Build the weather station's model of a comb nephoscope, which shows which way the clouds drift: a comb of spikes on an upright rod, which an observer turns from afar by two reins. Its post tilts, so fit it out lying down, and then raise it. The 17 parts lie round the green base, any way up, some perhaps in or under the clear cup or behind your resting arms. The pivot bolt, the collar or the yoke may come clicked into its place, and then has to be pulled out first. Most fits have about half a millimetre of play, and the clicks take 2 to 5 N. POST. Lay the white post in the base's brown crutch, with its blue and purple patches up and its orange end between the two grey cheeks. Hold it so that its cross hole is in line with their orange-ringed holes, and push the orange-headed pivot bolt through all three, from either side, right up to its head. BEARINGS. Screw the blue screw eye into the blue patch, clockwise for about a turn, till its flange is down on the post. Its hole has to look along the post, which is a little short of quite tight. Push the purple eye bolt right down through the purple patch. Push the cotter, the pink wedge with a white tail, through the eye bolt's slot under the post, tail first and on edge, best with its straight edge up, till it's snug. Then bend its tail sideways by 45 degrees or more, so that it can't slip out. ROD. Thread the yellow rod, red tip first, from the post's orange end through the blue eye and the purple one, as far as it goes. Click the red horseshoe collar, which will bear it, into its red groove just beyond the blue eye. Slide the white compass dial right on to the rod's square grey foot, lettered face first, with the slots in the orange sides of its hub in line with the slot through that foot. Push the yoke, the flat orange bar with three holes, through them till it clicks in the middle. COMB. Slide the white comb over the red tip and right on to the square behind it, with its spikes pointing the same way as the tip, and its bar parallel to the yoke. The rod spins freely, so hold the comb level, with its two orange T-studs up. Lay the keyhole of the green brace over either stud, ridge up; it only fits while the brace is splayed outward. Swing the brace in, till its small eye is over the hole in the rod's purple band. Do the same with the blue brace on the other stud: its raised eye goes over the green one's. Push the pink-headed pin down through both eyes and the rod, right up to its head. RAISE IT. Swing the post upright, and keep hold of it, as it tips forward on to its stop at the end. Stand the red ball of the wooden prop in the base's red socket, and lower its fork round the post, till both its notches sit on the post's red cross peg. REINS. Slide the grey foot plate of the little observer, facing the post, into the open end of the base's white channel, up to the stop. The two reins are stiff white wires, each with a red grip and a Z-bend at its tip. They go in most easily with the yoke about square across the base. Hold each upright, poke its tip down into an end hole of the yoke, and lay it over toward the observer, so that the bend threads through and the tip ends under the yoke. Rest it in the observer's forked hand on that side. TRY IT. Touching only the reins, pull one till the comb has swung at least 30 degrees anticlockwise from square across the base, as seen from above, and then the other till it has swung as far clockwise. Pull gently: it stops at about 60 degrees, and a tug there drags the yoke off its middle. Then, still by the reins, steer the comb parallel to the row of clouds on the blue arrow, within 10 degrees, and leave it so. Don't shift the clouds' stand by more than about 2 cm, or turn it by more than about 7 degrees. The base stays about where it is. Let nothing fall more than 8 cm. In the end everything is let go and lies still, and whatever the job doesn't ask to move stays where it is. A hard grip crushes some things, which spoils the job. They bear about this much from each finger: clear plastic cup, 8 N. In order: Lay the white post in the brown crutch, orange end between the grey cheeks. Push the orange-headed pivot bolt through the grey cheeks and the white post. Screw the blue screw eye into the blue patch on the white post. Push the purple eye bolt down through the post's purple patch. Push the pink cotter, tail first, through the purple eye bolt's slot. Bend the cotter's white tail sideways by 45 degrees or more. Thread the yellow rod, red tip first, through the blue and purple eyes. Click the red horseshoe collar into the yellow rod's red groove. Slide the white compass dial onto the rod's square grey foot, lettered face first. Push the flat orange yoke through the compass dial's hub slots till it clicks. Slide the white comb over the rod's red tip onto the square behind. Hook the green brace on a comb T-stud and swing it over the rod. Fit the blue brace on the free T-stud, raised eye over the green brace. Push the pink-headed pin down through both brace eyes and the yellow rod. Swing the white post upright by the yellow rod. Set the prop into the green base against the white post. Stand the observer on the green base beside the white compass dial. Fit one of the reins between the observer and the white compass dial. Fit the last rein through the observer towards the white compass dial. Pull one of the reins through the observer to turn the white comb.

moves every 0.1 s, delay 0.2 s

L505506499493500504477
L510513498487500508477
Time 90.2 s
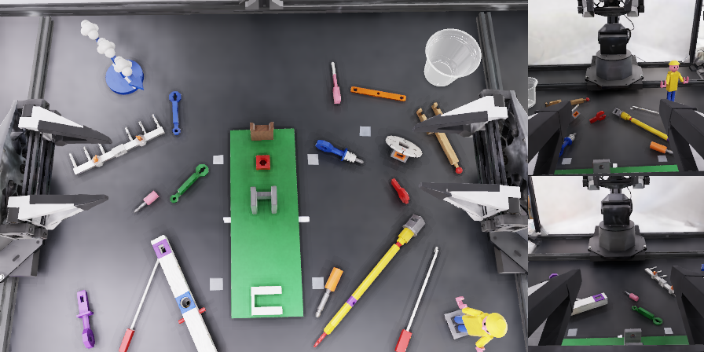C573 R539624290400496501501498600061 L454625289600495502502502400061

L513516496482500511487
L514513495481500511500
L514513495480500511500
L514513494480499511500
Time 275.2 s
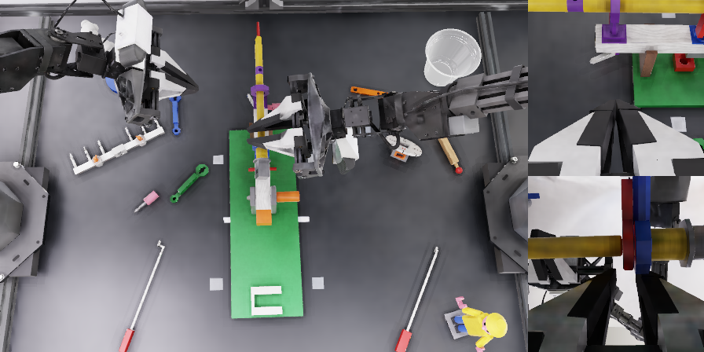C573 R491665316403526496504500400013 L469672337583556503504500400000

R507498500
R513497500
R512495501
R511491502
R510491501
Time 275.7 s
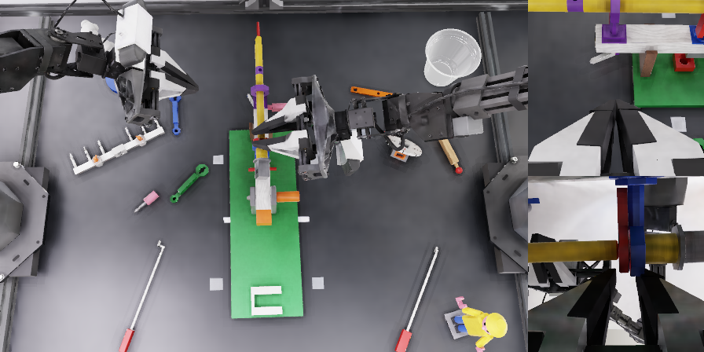C573 R493666316404527496504500400013 L469672337583556503504500400000

R510491501
R509492502
R509492502
R510492501
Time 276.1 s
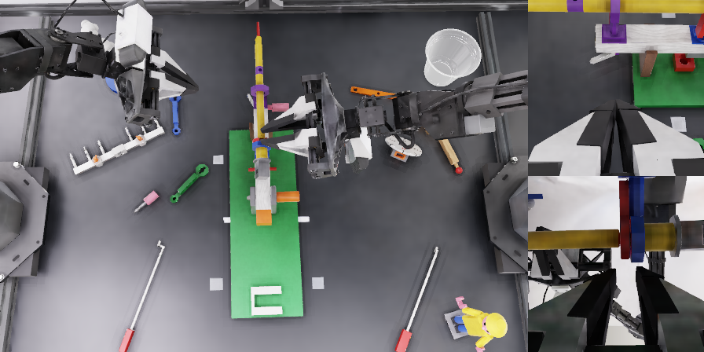C573 R496665316404527496505501400013 L469672337583556503504500400000

R508492500
R505494500
R503495501
R502496501
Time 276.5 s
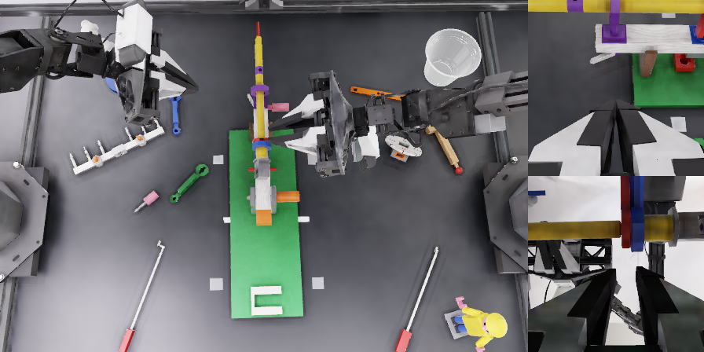C573 R499664316404527496505501400013 L469672337583556503504500400000

R501495501
R501496501
R501496501
R501497501
R500498500
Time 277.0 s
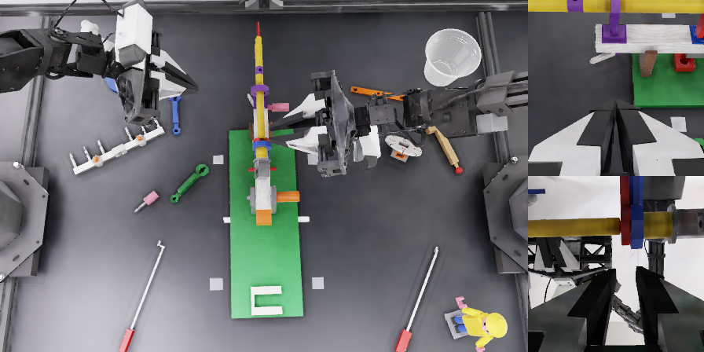C573 R499664316404526496505501400013 L469672337583556503504500400000

R500498500
hold
hold
hold
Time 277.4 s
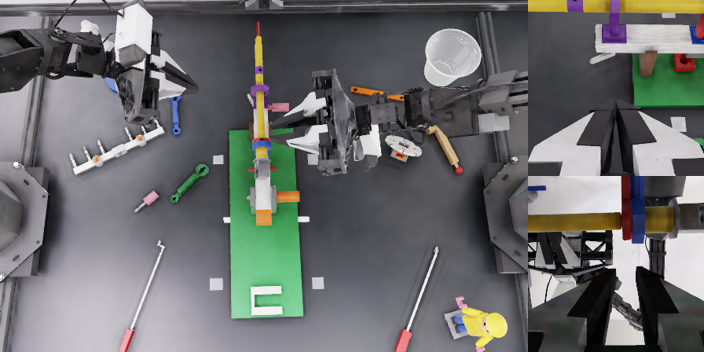C573 R499663317403526496504500400013 L469672337583556503504500400000

hold
R502498510495505499500
R503494520489510498500
R505492527486514498500
R506490529485516498500
R506489528485516499500
R506489528484516499500
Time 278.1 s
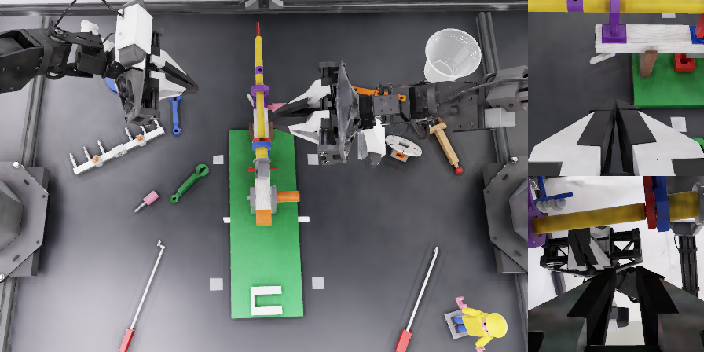C573 R501662323404529504492487401013 L469672337583556503504500400000

R507489528484516500500
R508487528484516501500
R509487527485516502500
R509487525485516502500
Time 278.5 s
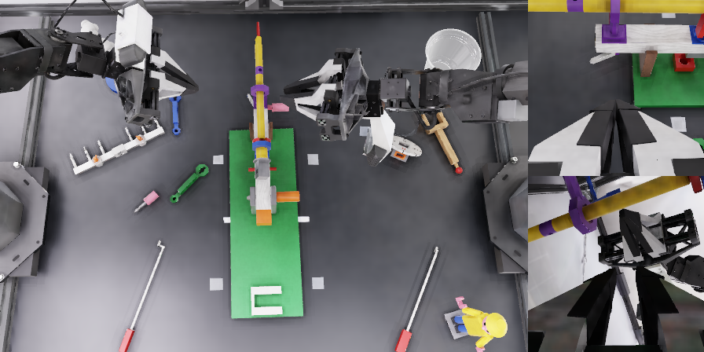C573 R505660332407533517472467410013 L469672337583556503504500400000

R509487525484516503500
R510487525484516504500
R511487524485516504500
R512487523485516504500
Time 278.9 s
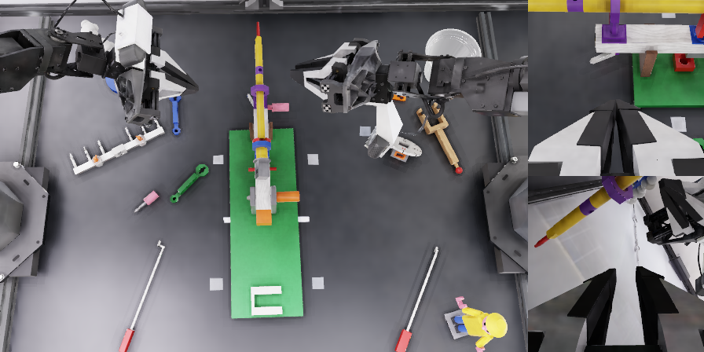C573 R509657341411537529455450426013 L469672337583556503504500400000

R512488522484516505500
R512488521484516505500
R513489520484516505500
R513488519485516506500
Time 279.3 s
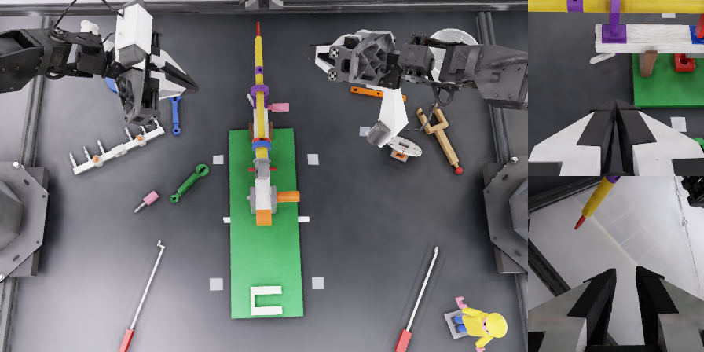C573 R515654348417540538445436447013 L469672337583556503504500400000

R514489518485516506500 L511494495502504504518
R514489517485516507500 L521487492503508508518
R515489517485516508500 L531481487505512511512
R515489516485516508500 L534479485507514512500
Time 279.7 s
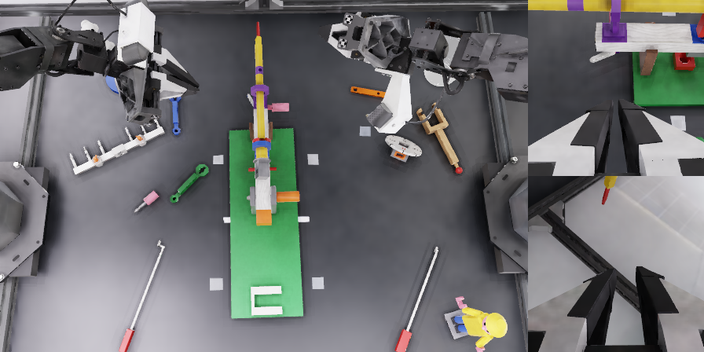C573 R521652353423544546440425473013 L470671337581559502503500400010

R514490514486515507500 L534480487508514512500
R512490512488513507500 L531483489508513511500
R509491510490511506500 L526485491506512509500
R506492508492509505500 L522488493506510508500
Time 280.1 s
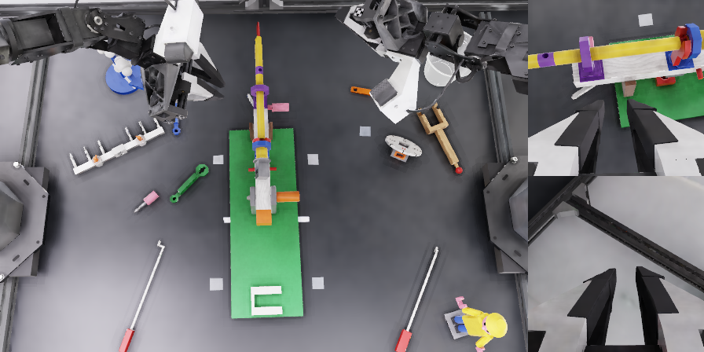C573 R528650358429547552443418498013 L480664332571570495489504401017

R504493507493508505500 L518489495505507506500
R503494506495507504500 L516491495504506505500
R502494505496505504500 L514492496503505504500
R500494505497505503500 L512492497502504503500
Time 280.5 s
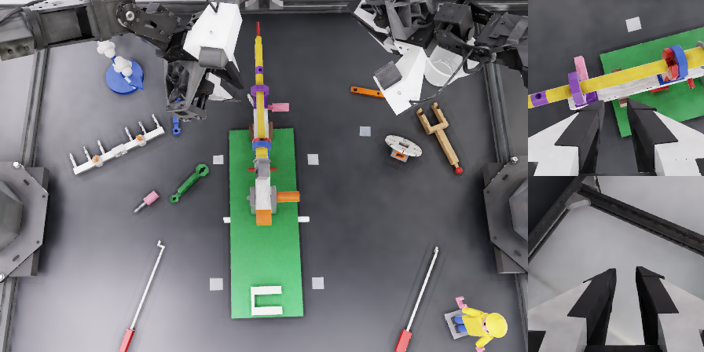C573 R531649359433550555447416512013 L487661330563577491478507403017

R500495505497504503500 L511493497502503502500
R499495505498504502500 L511493496502503502500
R500494505498504502500 L510494496502503502500
R499494504498504502500 L510493496502503501500
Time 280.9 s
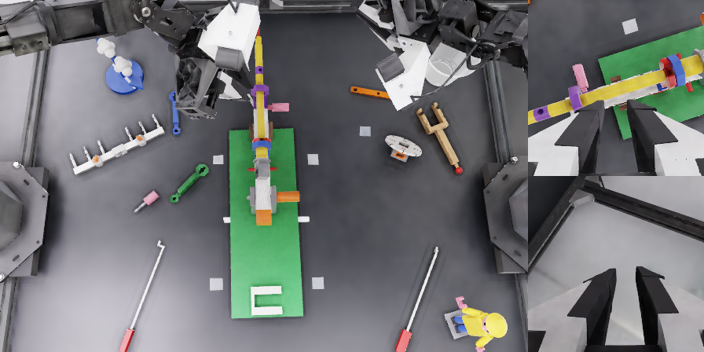C573 R533649360434550555450415518013 L490659329559580490474507404017

R498495504499503502500 L508494497
R497495504 L506496498
R496496503 L505497499
R496496503 L504497499
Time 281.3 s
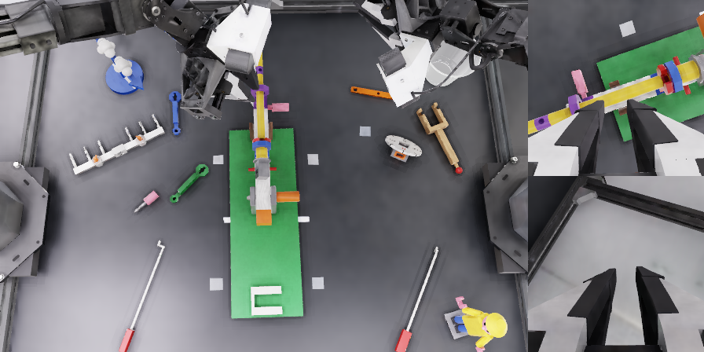C573 R534649360435551556452415522013 L492658329557582489471508405017

R496496503 L504497499
R497497503 L504497499
R498499502 L504497499
R498501501 L502498500
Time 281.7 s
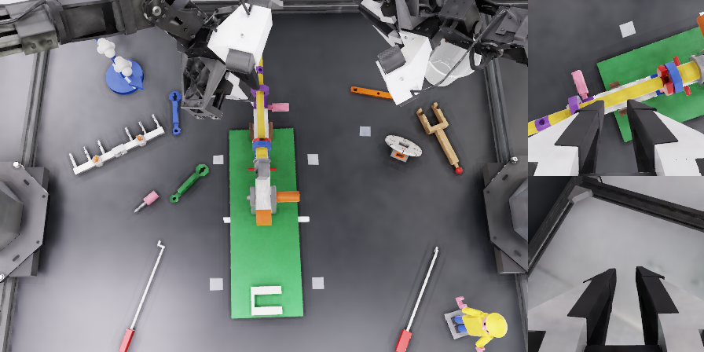C573 R533647361434550556453414521013 L492658329557582489471508405017

R499503500
hold
R505499501495505502500 L514495496504504505500
R511498503491509505500 L526490492507508510500
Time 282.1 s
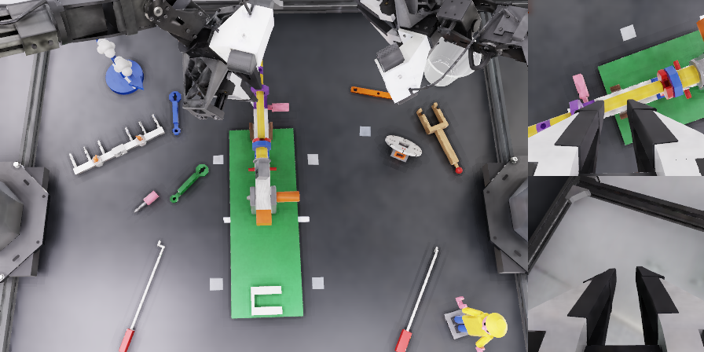C573 R533647361435550557453414522013 L493657328557581489470508405017

R512496503492509505500 L526491489506509510500
R513493504492510506500 L528500489509506507500
R514494503491511506500 L531509493512502504500
R515493503491511506500 L535514493514501503500
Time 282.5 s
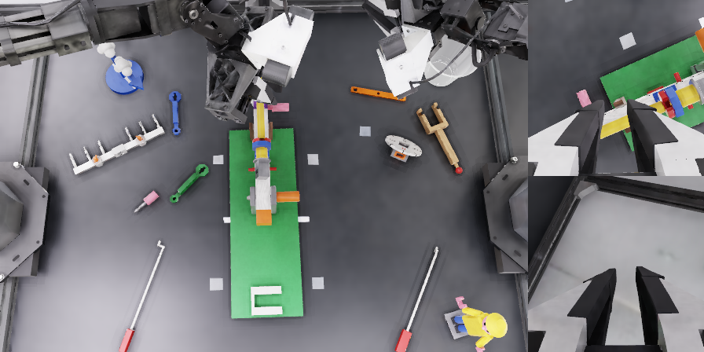C573 R536648362438553558459415533013 L501655326549587491463512408017

R514492503492511506500 L535517492515501500500
R515493503491511507500 L534518492516500498500
R514493502492511506500 L534519493516499497500
R510494501495507504500 L523511496511500498500
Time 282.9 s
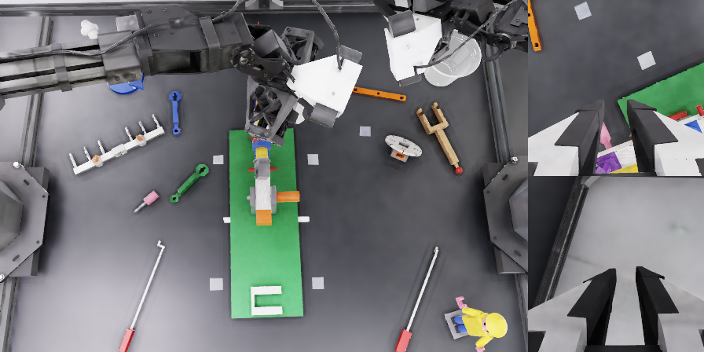C573 R540647362442555559470417548013 L513661323546589505462525411017

R510495501495507504500 L523511496511501497500
R511495501493509505500 L526514497513499496500
R514494501492511507500 L532518495515499496500
R510494501495507505500 L524510493511501497500
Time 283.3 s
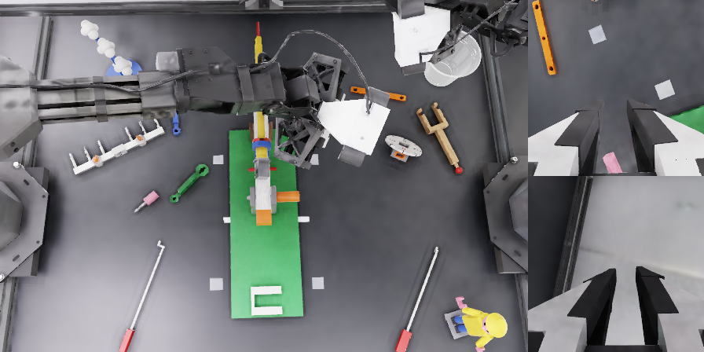C573 R544646362445558560480421557013 L522667321548586518463538415017

R510495501494507505500 L524510493511501497500
R511495500493509505500 L528511496513499496500
R513494499492510506500 L532516495515499496500
R510495499495507504500 L523509493511501497500
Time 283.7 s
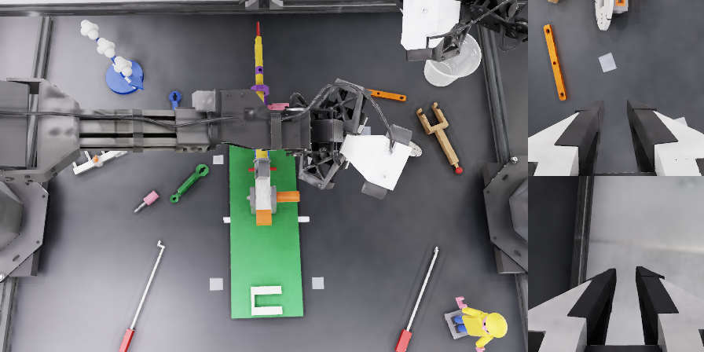C573 R547645362447560561491425566013 L531674318550581530465551421017

R511495500494509505500 L523508493512501497500
R513495499492511507500 L528510497514499496500
R513495498493511506500 L527511497513499497500
R515495498491512507500 L516504497508500498500
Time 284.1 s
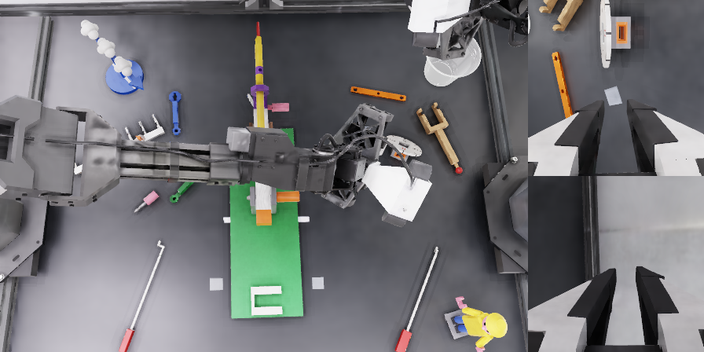C573 R550645361450562561503431573013 L540681315552574541467562429017

R516495496489514508500 L507495500504500498500
R519494496488516510500 L502490504502499498500
R519493495488517510500 L501490505
R518493494488517510500 L501491505
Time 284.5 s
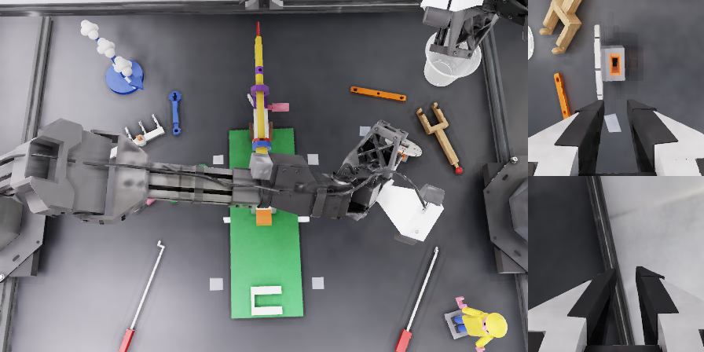C573 R555644360454565560521442579013 L546685313553570547468568435017

R518494493488516510500 L501490504
R518495492488516510500 L500492504
R517495492487517510500 L500494503
R516495491487517510500 L500494503
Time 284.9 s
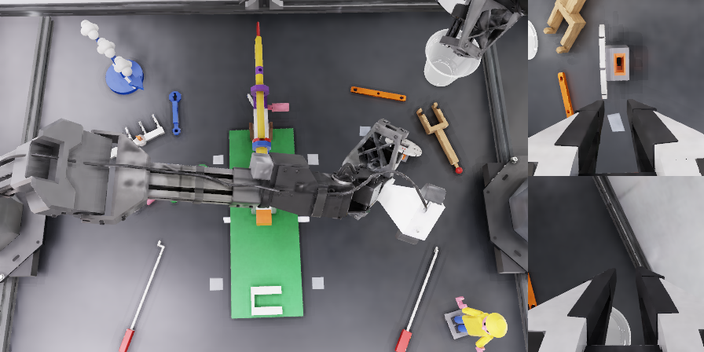C573 R560642357458569559544459580013 L546685313553570548468569435017

R516495490488516509500 L500494502
R515496490489515509500 L500494502
R513496492491514507500 L500495502
R511496493492511506500 L500495502
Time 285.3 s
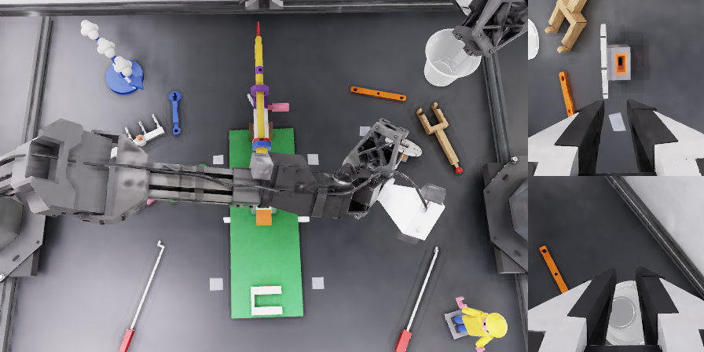C573 R565640353460573556563478574013 L546684314553569548468569435017

R507497497496506503500 L500495502
R507498498497506503500 L500497500
R507498496496507503500
R508498495495508503500
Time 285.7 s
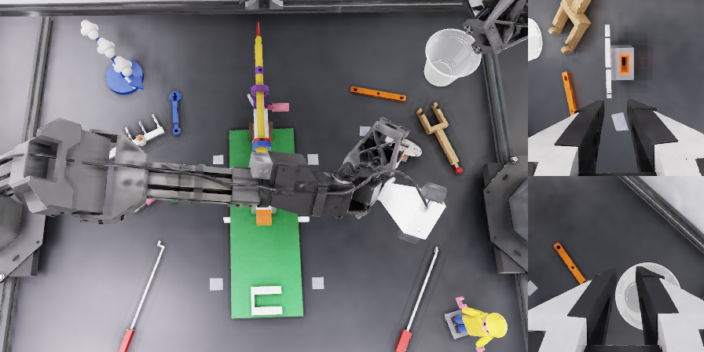C573 R568639351461575554573489568013 L546683314554569548469569435017

R508498495495508504500
R507499496495507503500
R505499499498504501500
R503499500
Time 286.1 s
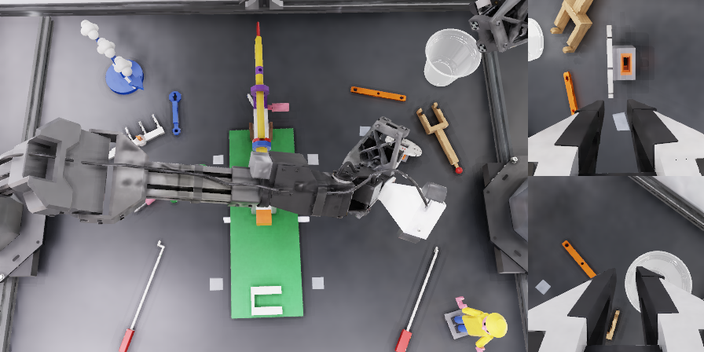C573 R569639348462576552579497562013 L546683314554569548469570435017

R502499501
R502500501
R502500501
R502500501
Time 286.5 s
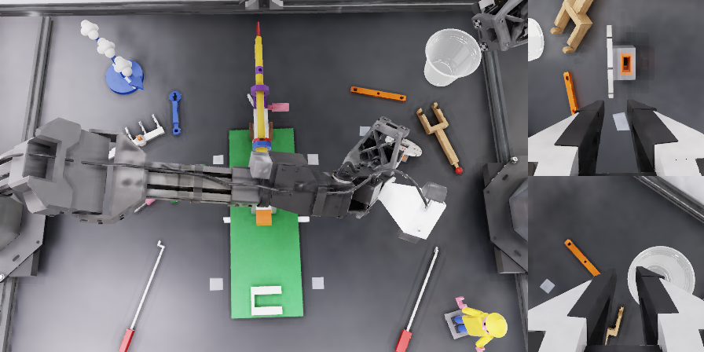C573 R570639348462577552580499560013 L546683314554569548469570435017

hold
hold
hold
hold
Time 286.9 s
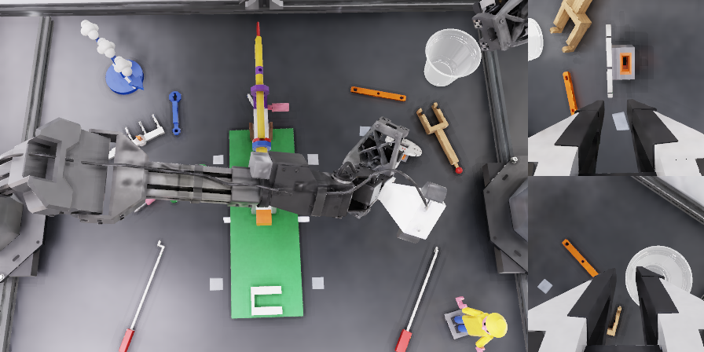C573 R570639348463577552580498559013 L546683314554569548469569435017

L505506508
L511511513499499499500
L513518515
L512526514
L510524509
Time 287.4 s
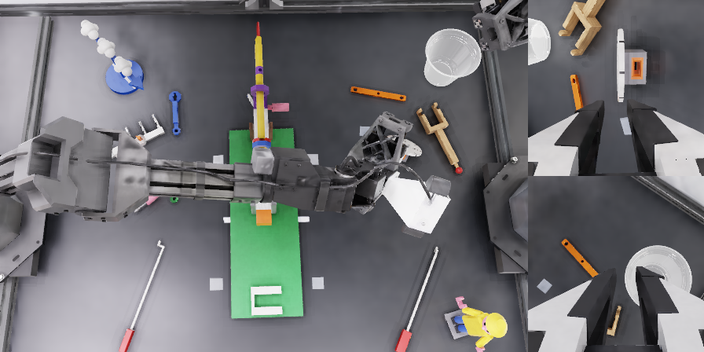C573 R570639348463577552580498559013 L548683316555568548471570434017

L508521505
L506517503
L504516502
L502514501
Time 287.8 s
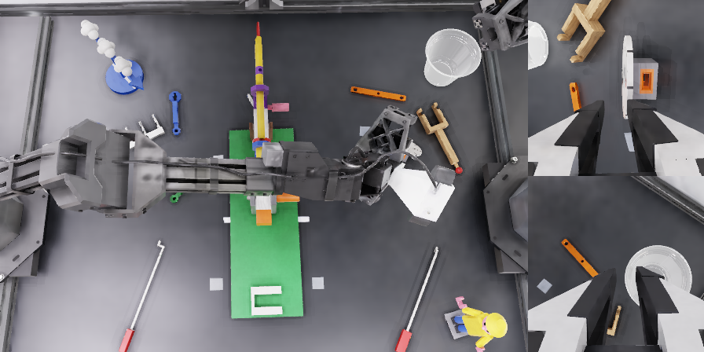C573 R570639348463577552580498559013 L551687320555568548472570434017

L501514500
L501512501
L500512501
L500513500500500502483
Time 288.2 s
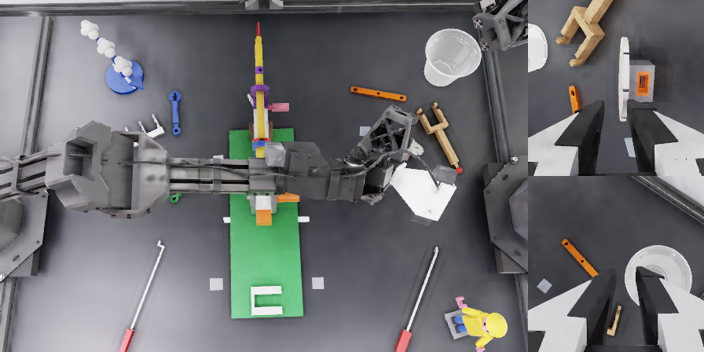C573 R570639348463577552580498559013 L552687320555568548472570434017

L500513499501500502483
L499510500500500502494
L500505500
hold
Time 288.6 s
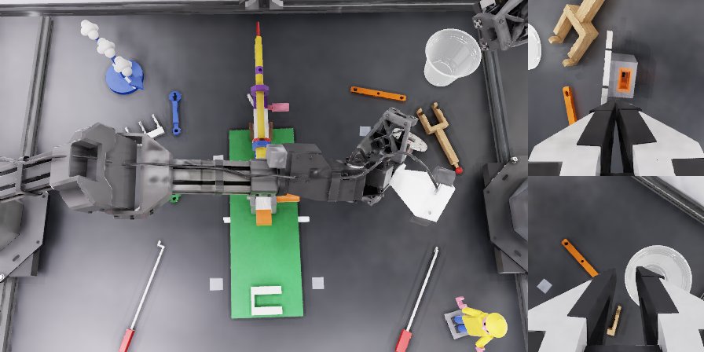C573 R570639348463577552580498559013 L552690320554569549471569434000

hold
L500493499
L500487499
L501478499
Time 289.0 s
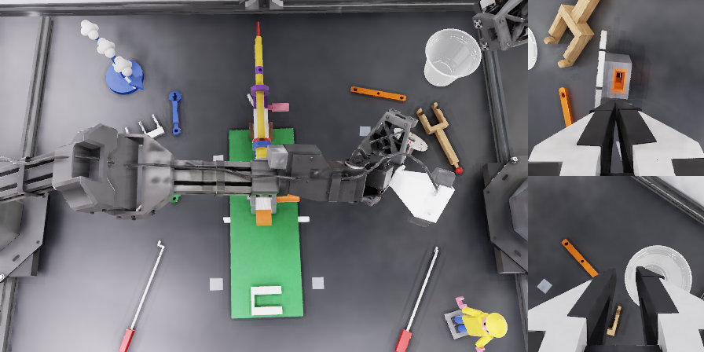C573 R570639348463577552580498559013 L552690320553569548470569434000

L501471500
L501467499
L502464499
L503467500500500497500
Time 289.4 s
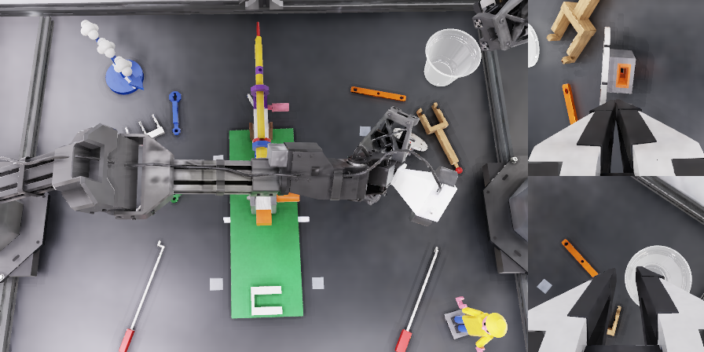C573 R570639348463577552580498559013 L551688320552571548468568434000

L502475500500500497500
L502480500500500497500
L502482500500500497500
L502482500500500497500
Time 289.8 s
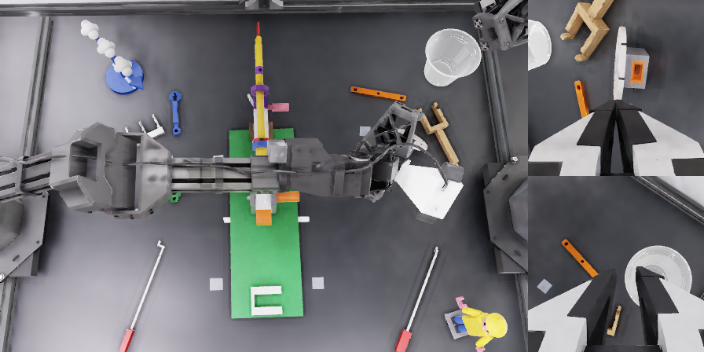C573 R570638348463577552580498559013 L551684320551571548468568434000

L502482500500500497500
L502485500
L501491500
L500496500
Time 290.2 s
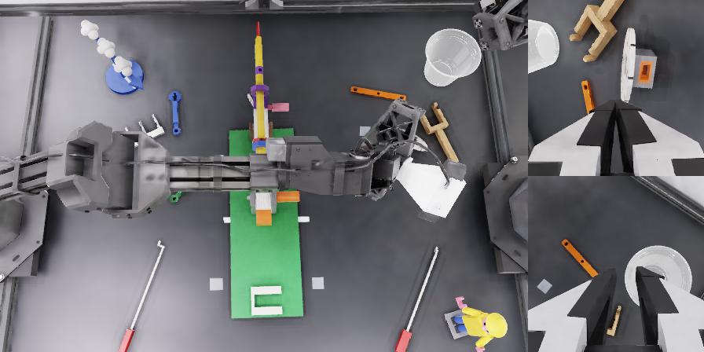C573 R570638348463577552580498559013 L552681320553570548469569434000

hold
hold
hold
hold
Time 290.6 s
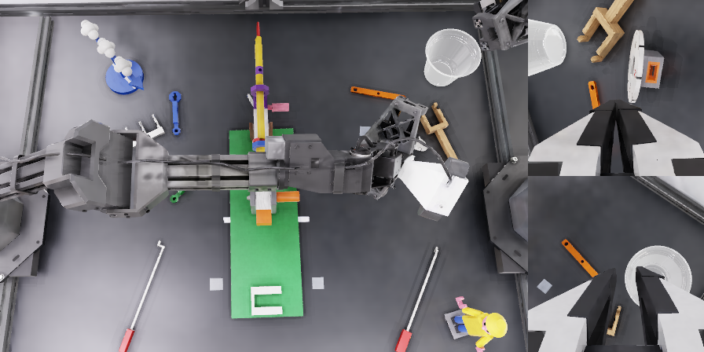C573 R570638348463577552580498559013 L552680320553569548470569434000

L500500500500500500518
L500500499500500500518
L500500500500500500513
hold
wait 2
